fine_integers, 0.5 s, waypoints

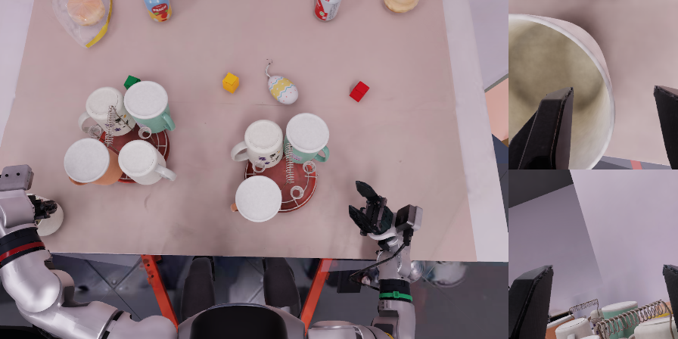R 252 -223 197, 48 64 60, 88 -40 -27, 55. L 257 436 96, 24 6 -97, 12 -99 -3, 39. Camera 137 -5 853, 26 -3 -97, -2 -100 2
25243,-22319,19749,-10183,-3085,-17156,5458,25727,43591,9602,-30661,-1840,-3751,3926

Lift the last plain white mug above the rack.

25248,-22314,19738,-10182,-3086,-17161,5524,25963,43698,7660,-30673,-2007,-3800,3976
